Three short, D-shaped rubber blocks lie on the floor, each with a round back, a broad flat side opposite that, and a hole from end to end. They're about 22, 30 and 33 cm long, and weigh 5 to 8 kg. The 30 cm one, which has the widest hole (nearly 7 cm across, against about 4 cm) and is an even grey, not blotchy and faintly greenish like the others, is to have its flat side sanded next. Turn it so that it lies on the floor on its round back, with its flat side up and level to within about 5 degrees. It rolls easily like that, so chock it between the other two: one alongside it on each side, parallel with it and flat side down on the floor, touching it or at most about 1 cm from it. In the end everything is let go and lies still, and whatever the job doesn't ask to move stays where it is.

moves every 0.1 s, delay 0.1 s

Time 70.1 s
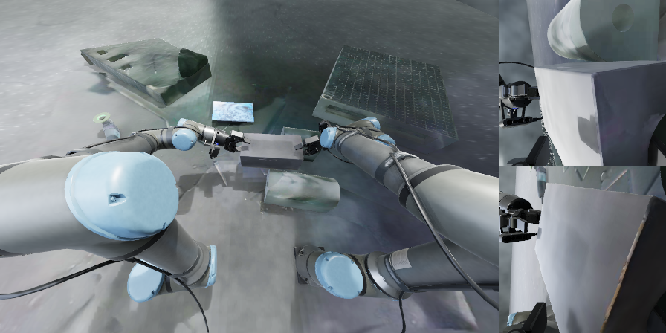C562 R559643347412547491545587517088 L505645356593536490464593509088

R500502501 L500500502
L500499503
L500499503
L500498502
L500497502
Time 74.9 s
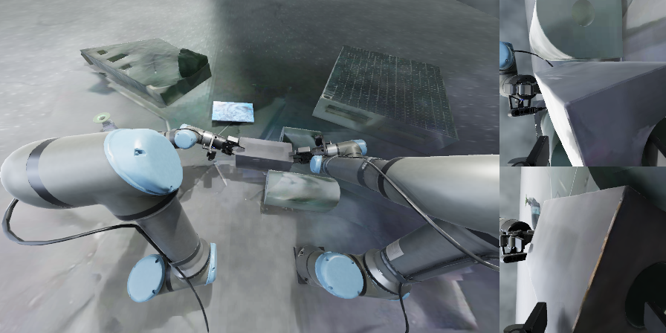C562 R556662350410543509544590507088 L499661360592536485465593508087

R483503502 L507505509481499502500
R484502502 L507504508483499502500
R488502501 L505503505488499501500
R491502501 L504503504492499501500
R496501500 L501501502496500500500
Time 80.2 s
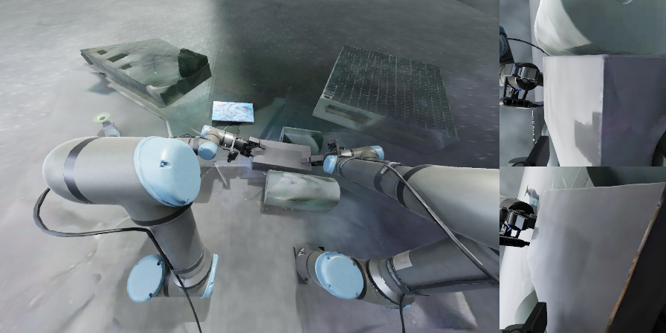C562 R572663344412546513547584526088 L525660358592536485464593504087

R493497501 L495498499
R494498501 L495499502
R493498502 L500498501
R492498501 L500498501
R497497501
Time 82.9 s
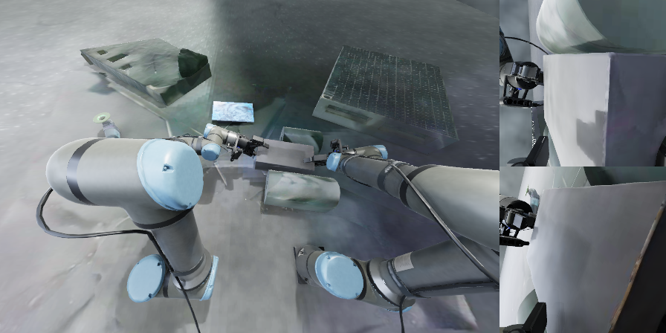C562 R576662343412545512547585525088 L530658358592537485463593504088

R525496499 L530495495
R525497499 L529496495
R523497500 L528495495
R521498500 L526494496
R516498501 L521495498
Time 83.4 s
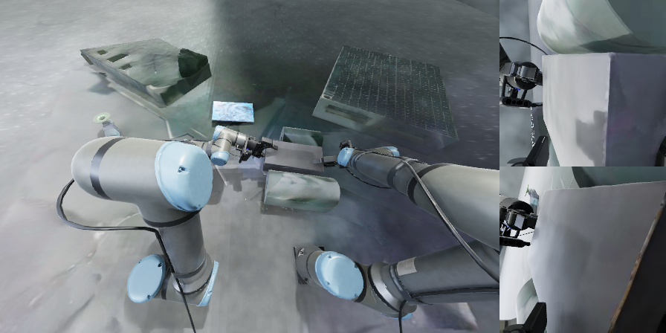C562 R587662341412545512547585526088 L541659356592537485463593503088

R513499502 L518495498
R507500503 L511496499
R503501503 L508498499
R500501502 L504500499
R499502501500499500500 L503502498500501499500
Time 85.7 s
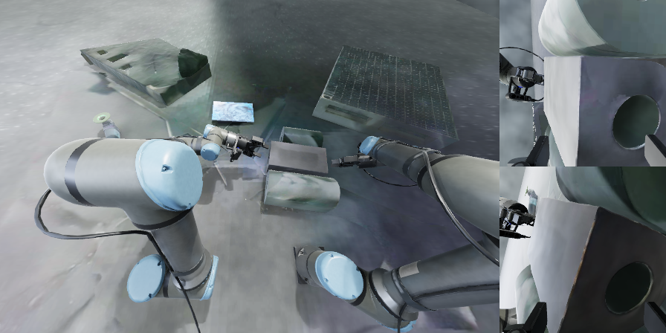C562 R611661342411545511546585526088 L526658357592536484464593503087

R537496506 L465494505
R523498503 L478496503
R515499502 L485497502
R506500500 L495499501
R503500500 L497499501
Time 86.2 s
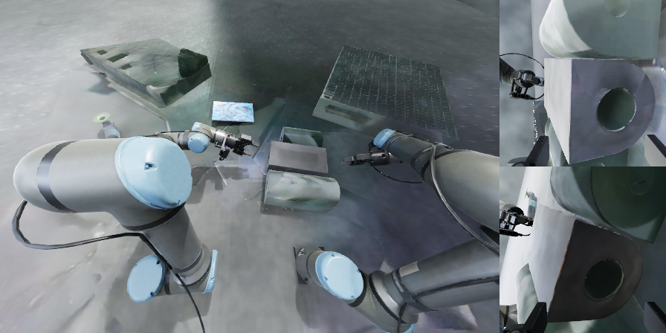C562 R624659343411545511546585526088 L514656359592536484464593503087

hold
hold
hold
hold
hold
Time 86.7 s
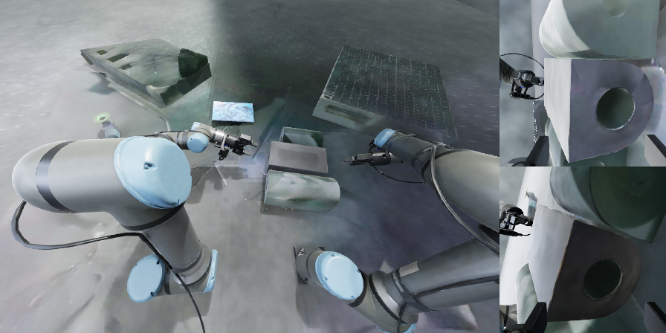C562 R624659343411545511546585526088 L514656359592536485464593503087

hold
hold
hold
hold
hold
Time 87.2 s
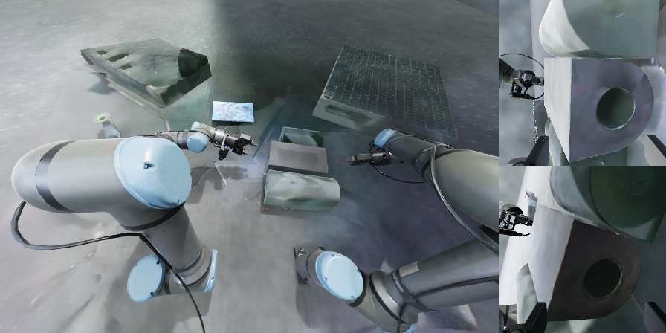C562 R624660343411545511546585526088 L514656359592536485464593503087

hold
hold
hold
hold
hold
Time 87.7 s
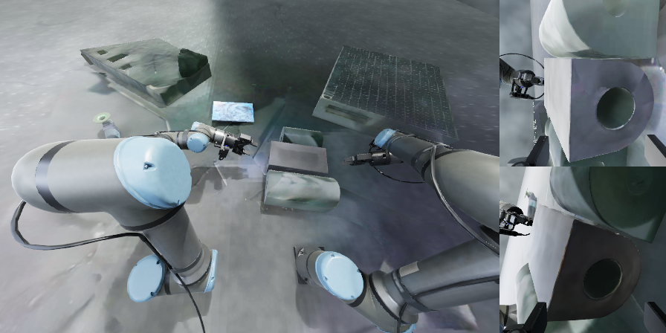C562 R624660343411545511546585526088 L514656359592536485464593503087

done
